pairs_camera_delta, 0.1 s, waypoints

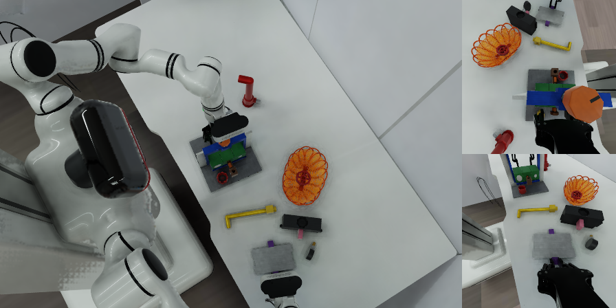R 129 346 1283, -7 -21 98, 99 -14 4, 16. L -33 -54 1340, 7 39 92, -91 39 -10, 55. Camera 1347, -1 -27 -96

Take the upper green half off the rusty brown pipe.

R: position x=+0 y=-1 z=+0 rotation rx=-0.2 ry=-0.2 rz=-0.6 grip=-16 | L: position x=+5 y=+11 z=+2 rotation rx=-0.2 ry=+0.1 rz=-0.3
